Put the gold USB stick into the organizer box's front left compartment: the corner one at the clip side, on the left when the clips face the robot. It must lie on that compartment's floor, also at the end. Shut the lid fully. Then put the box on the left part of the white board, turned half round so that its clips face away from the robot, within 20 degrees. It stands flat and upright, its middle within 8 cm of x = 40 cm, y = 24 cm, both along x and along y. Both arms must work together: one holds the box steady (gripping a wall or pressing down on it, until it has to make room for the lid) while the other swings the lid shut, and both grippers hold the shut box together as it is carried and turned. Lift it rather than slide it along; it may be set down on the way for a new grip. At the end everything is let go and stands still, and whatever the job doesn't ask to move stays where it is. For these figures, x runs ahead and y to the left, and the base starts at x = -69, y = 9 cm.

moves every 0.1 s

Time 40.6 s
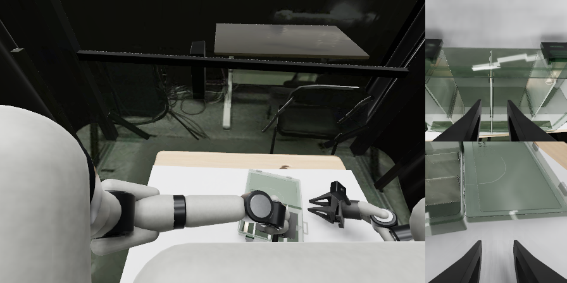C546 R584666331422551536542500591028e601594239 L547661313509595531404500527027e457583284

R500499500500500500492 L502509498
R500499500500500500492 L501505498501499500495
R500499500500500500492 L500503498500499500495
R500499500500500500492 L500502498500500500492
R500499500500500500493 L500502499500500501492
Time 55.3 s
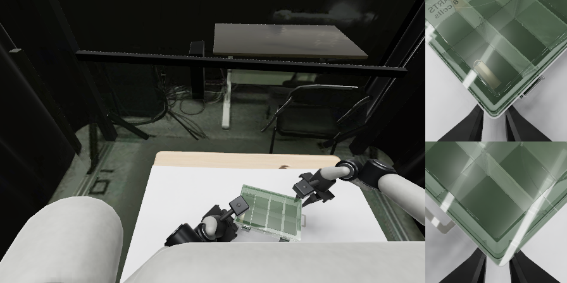C546 R572660328460589479452499588020e609578259 L520663313558574535549503413021e441600231

R497493497e505491502 L510487497499502497500e495497505
R497496499 L509490498499501497500e497498505
R496497501 L508491500
R495498501 L508493499
R495498500 L508493499
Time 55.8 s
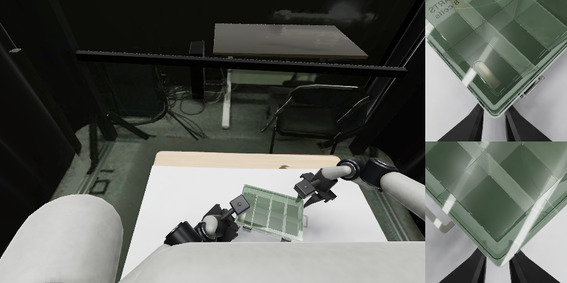C546 R573660327461589478452500588020e611576259 L521662313559573534548502413021e440600232

R495498500 L507493499
R495498500 L507493499
R495498500 L507493499
R495498500 L507493499
R494498500 L507493499
R494498500 L507493499
R495498500 L507493499
R495498500 L507493499
R494498499500501501500 L505493500500502498500
R493498498500503501500 L504493501500504498500
R490498493500507502500 L499493504500508497500
R489500488500510502500 L497493506500511497500
R485500483500513502500 L491494510500515497500
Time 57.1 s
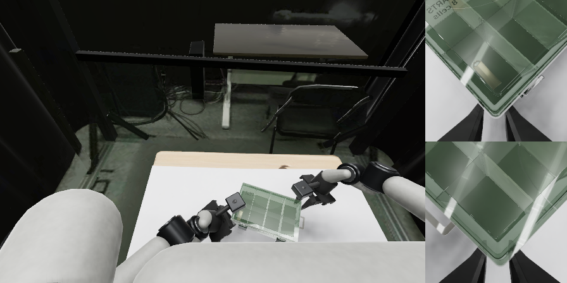C546 R571659325458589484463499593020e613574255 L517662315562574528539502408021e436597237

R483500480499515501500 L490494512499518497500
R479499478499517501500 L488493514500519498500
R478499477500518501500 L489493514500520498500e487484529
R477499476500517501500 L490493513499521497500e491486529
R476499477500517501500 L491493512499521497500
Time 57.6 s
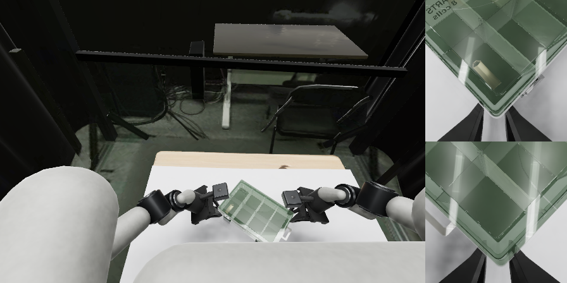C546 R562659316455589497492499600020e618568248 L508662322567574508510502401021e429591249

R476499478500518501500 L494493512499520497500
R476498479500518501500 L495493513499520497500
R474497481500518500500 L497493514500520498500
R473497482500517500500 L497493514501520498500
R472497484501518500500e495509495 L499493513500520498500
